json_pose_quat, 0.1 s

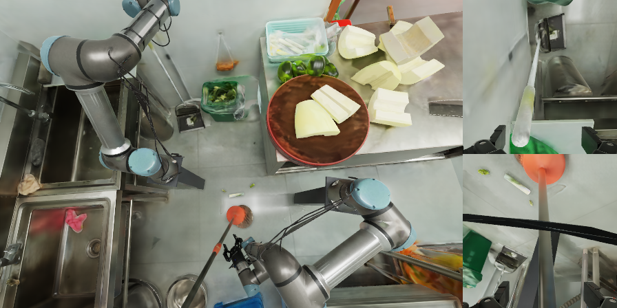R -341 82 -326, 60 55 -58, -77 60 -24, 87. L 703 663 165, -5 44 -90, -99 -15 -1, 88. Camera -107 -1 984, 24 11 -97, 15 -99 -8
{"right": {"position": [-0.341, 0.082, -0.326], "rotation": [0.448, -0.438, 0.773, 0.100], "gripper": 0.087}, "left": {"position": [0.703, 0.663, 0.165], "rotation": [0.154, -0.738, 0.635, 0.170], "gripper": 0.088}}

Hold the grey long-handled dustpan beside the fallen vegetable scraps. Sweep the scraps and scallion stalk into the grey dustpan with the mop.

{"right": {"position": [-0.332, 0.092, -0.336], "rotation": [0.450, -0.425, 0.779, 0.098]}, "left": {"position": [0.704, 0.672, 0.149], "rotation": [0.149, -0.754, 0.615, 0.174]}}
